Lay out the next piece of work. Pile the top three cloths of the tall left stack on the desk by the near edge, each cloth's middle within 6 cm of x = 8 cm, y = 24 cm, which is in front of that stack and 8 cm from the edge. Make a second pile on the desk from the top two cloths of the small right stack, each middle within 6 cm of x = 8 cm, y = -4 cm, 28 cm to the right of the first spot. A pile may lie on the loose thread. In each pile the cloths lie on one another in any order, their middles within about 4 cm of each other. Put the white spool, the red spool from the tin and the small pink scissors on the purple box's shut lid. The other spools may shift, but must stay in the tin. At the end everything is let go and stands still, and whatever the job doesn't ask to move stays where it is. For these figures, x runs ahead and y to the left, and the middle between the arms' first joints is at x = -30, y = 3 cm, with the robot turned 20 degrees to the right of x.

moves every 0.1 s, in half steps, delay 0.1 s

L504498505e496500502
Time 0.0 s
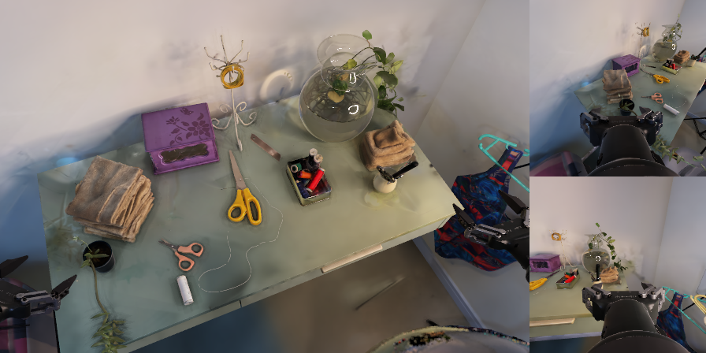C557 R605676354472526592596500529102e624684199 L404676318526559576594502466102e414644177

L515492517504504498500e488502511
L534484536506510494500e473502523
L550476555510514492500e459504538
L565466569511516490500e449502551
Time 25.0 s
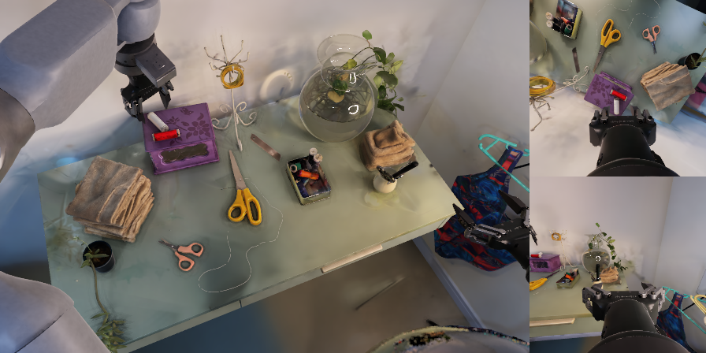C557 R605676354472526592596500529102e624684199 L443665394492598517427506432055e423574297

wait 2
L505506492e499498497
L513522472498494496500e493496489
L522546446495488492500e485492479
L526568417492484490500e477490469
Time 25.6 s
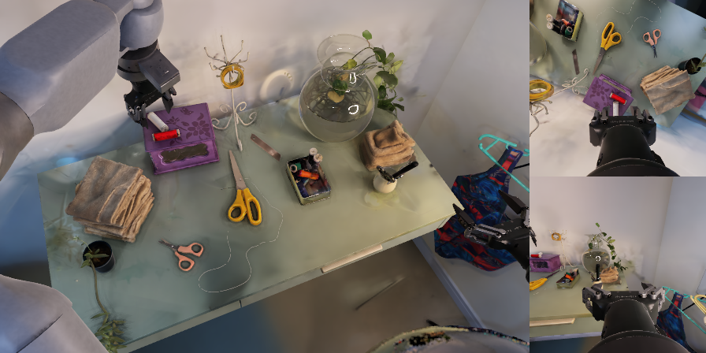C557 R605676354472526592596500529102e624684199 L445667391493599516430506429055e422573295

L533582388490482489500e472488461
L534590368489478491500e469488455
L533592350488476493500e469490455
L531588342487476494500e471492456
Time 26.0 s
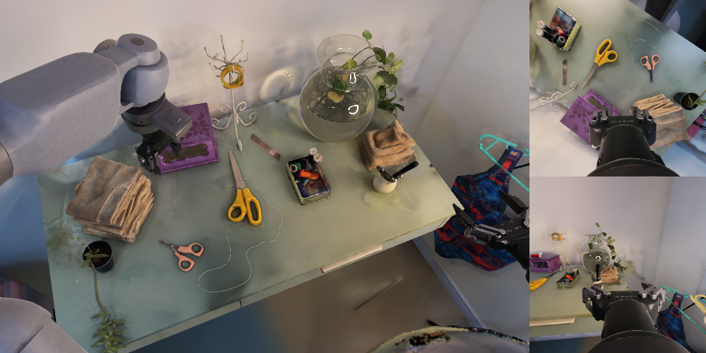C557 R605676354472526592596500529102e624684199 L451683370498600510443507418055e417571288

L525578343487478494500e473494457
L520562359488484497500e477496465
L515544386489488498500e482498472
L511526429494492498500e489500484
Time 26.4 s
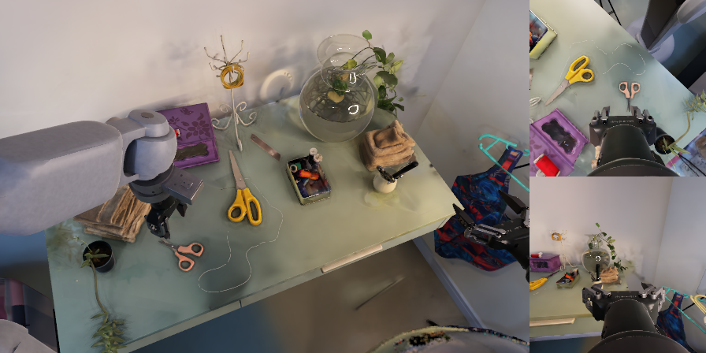C557 R605676354472526592596500529102e624684199 L455697342500600502456502410055e412570280

L505512470e494500494
L503502495
hold
hold
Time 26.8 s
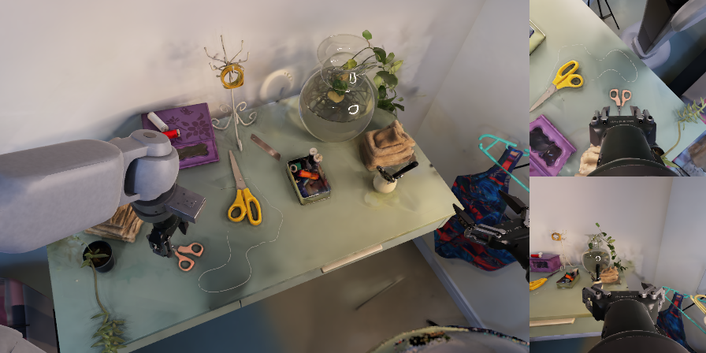C557 R605676354472526592596500529102e624684199 L455699335500600500459500409055e411570278

hold
L500512500
L501524498
L500532493
L500530493
L499526494
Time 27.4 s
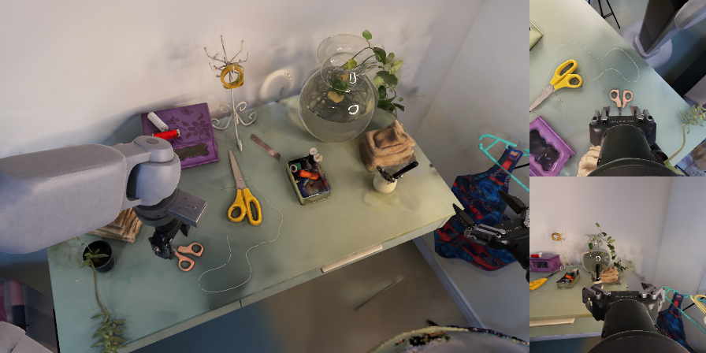C557 R605676354472526592596500529102e624684199 L456703335501600501459501409055e411571280

L499522497
L499514497500500500494
L498506499500500500494
L499502497500500500488
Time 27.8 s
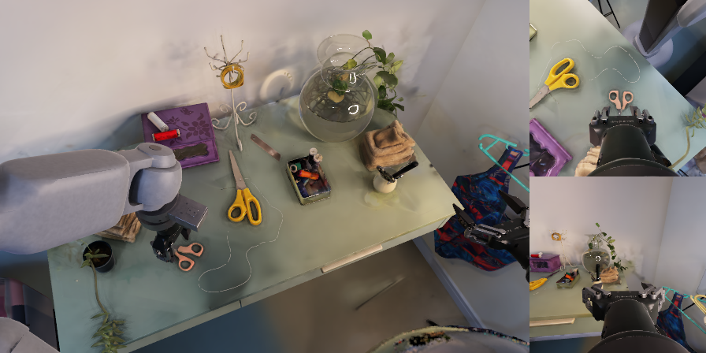C557 R605676354472526592596500529102e624684199 L456706335501600501459501409053e411572282

L499502497500500500488
L499502497500500500488
L500502500500500500488
L500502500500500500488
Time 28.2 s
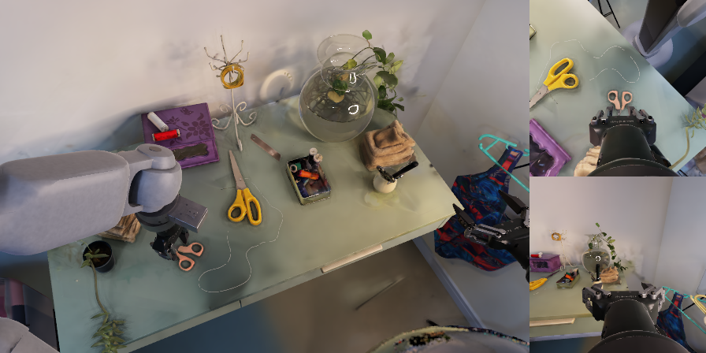C557 R605676354472526592596500529102e624684199 L456707335501600500459501409038e411572282

L500500500500500500488
L500500500500500500488
L500500500500500500488
L500500500500500500488
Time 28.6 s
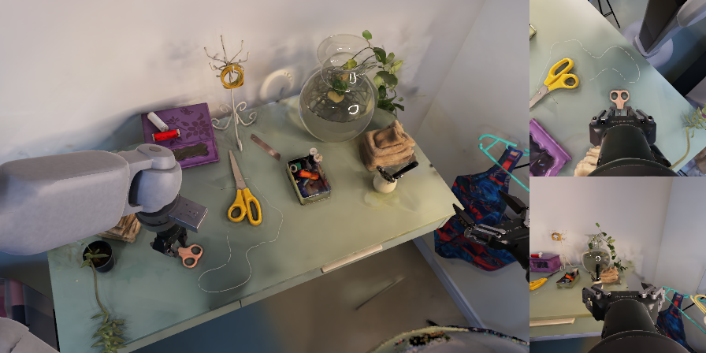C557 R605676354472526592596500529102e624684199 L456707335501600501459501409026e411572282

L500500500500500500494
L500500500500500500494
L500488500500500500494
L500476500500500500504
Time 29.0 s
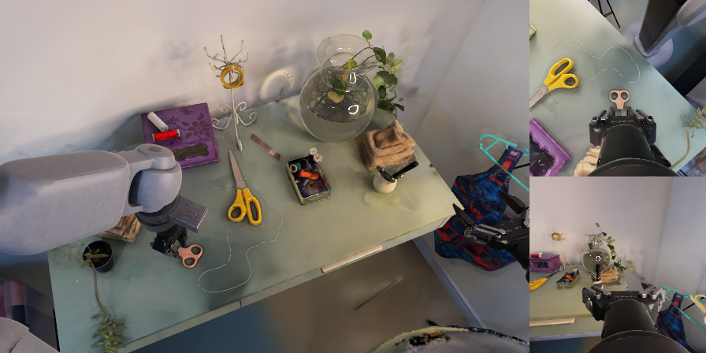C557 R605676354472526592596500529102e624684199 L455706335501600500459501409025e411572281

L502468501
L502470501
L502470501
L502468501
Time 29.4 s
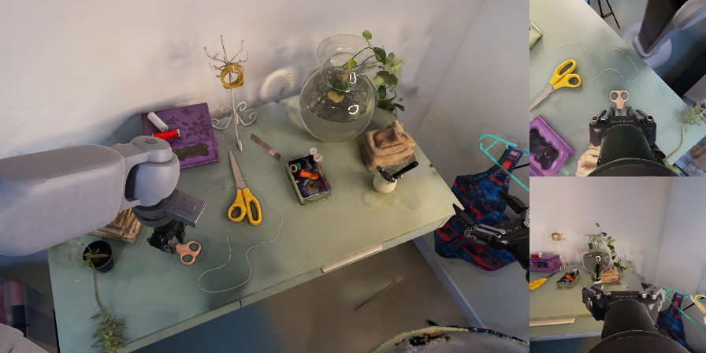C557 R605676354472526592596500529102e624684199 L455701335500600500459500409025e411570279

L502468501
L502468501
L502468501
L503468502
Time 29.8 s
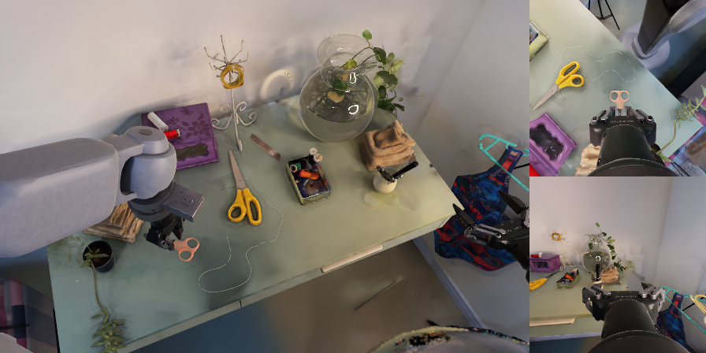C557 R605676354472526592596500529102e624684199 L455695334500600500459500409025e411568275

L503468502
L501466503
L501466503
L501468503
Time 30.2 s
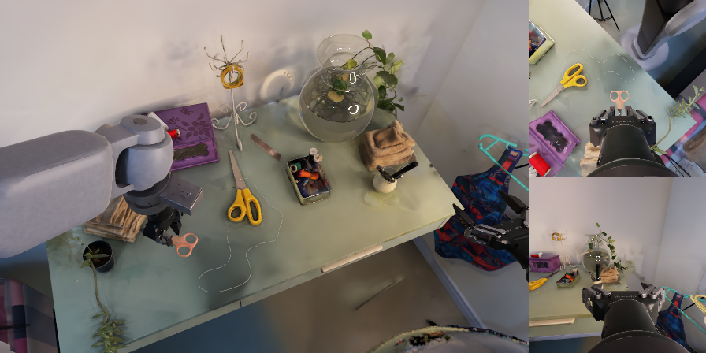C557 R605676354472526592596500529102e624684199 L455689334501600500459500409025e411567272

L501468503
L501480503
L501492503
L503498499
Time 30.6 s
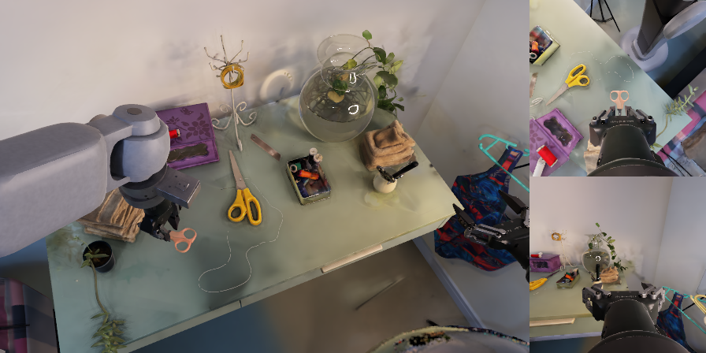C557 R605676354472526592596500529102e624684199 L455685335501600500459501409025e411565269

hold
hold
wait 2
L499496509e503500507
L494490532501500503500e507502519
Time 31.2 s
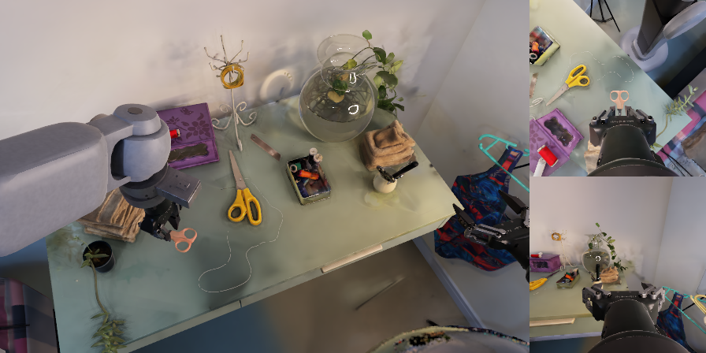C557 R605676354472526592596500529102e624684199 L456684335501600501459501409025e411565270

L490484565504500505500e513506536
L489478597507498504500e517510551
L490472621508496503500e522516563
L491468638508496503500e527524574
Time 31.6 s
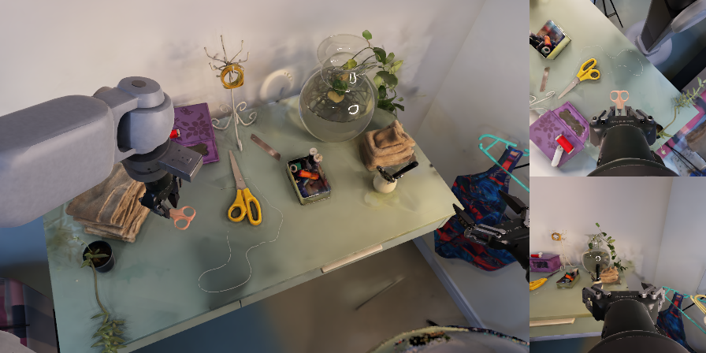C557 R605676354472526592596500529102e624684199 L454681349498600503459502409025e414567277

L496466646508496503500e530532580
L502468648509494501500e530540583
L506474641508492498500e532548581
L505484631506492494500e531554579
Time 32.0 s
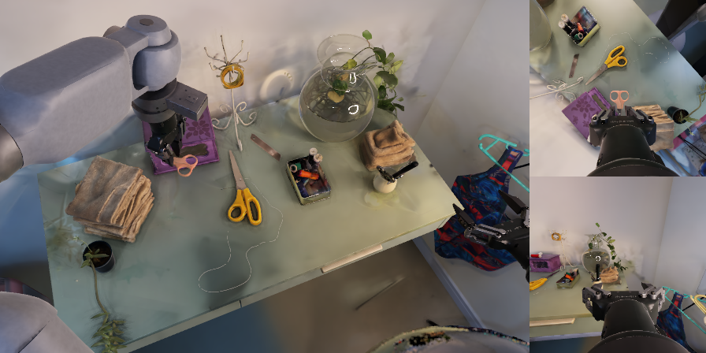C557 R605676354472526592596500529102e624684199 L454674376496600508461506408025e420573293

L505492616504490493500e532558572
L499500599502488494500e529558566
L499508580500490493500e527556555
L497512562500490493500e520550543
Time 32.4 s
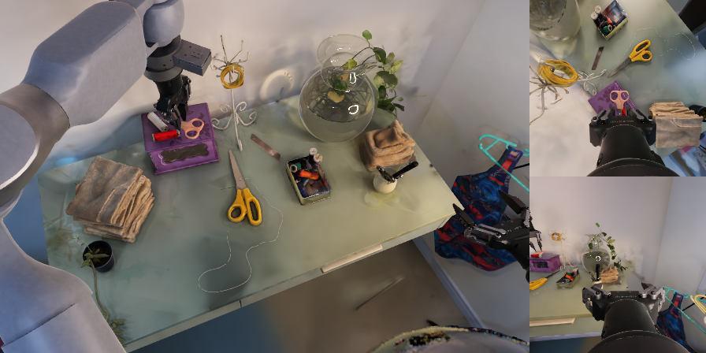C557 R605676354472526592596500529102e624684199 L456673397500600509466508406025e426584306

L494512543499490494500e514538530
L496508526500494496500e510524518
L497506512e503510507
L498504503
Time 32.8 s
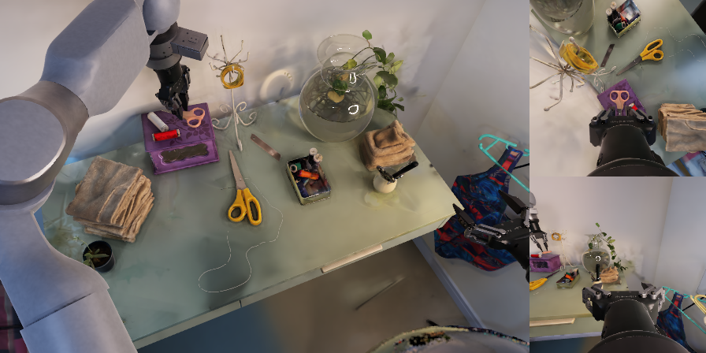C557 R605676354472526592596500529102e624684199 L456675404503600509470509405025e429590312

L497504501
L497504501
L497504501
L497504501
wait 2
